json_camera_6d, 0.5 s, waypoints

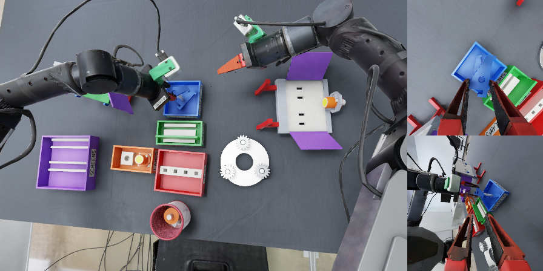R 55 -154 537, -81 22 54, 50 -23 84, 20. L -95 -120 628, 45 -2 89, 52 82 -24, 32. Camera 676, -19 -13 -97
{"right": {"position": [0.055, -0.154, 0.537], "rotation": [-0.308, -0.948, -0.077, 0.496, -0.229, 0.838], "gripper": 0.020}, "left": {"position": [-0.095, -0.120, 0.628], "rotation": [0.726, -0.569, -0.386, 0.516, 0.822, -0.242], "gripper": 0.032}}

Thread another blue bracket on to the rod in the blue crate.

{"right": {"position": [0.055, -0.153, 0.537], "rotation": [-0.310, -0.948, -0.077, 0.494, -0.230, 0.838], "gripper": 0.021}, "left": {"position": [-0.089, -0.119, 0.632], "rotation": [0.726, -0.564, -0.392, 0.511, 0.825, -0.240], "gripper": 0.000}}
